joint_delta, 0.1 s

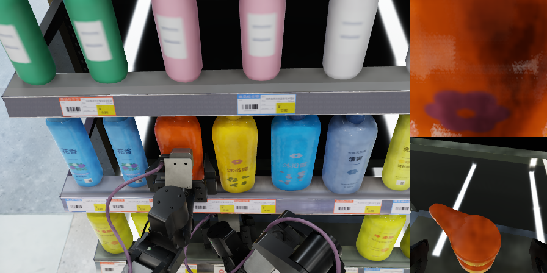R joints 49 128 53 43 34 17, 388 84 16, 89 19 -43, 22 -98 2, 85. L joints -24 54 39 14 -24 0, 342 154 340, 100 1 -1, 1 -100 0, 88. Camera -246 5 1077, 66 11 -74, 7 -99 -8

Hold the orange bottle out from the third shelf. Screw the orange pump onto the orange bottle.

R500500500500500500495 L500500500500500500497
